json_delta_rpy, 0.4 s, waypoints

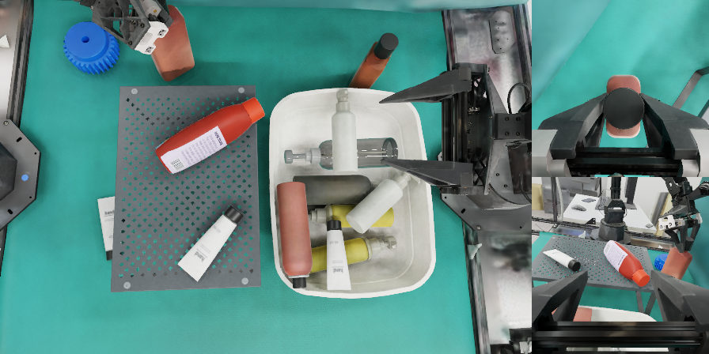R 7 -184 285, 2 100 -5, 99 -1 16, 65. L 220 128 192, 33 -47 -82, -81 -59 1, 30. Camera -127 -8 691, 18 -5 -98, 0 -100 5

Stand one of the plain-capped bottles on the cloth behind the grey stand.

{"right": {"position": {"x": -0.1, "y": 0.1, "z": -0.1}, "rotation": {"roll": 0.0, "pitch": 0.1, "yaw": 0.1}}, "left": {"position": {"x": 4.7, "y": -5.2, "z": -1.5}, "rotation": {"roll": -2.0, "pitch": -1.4, "yaw": 0.0}, "grip": 0.00}}
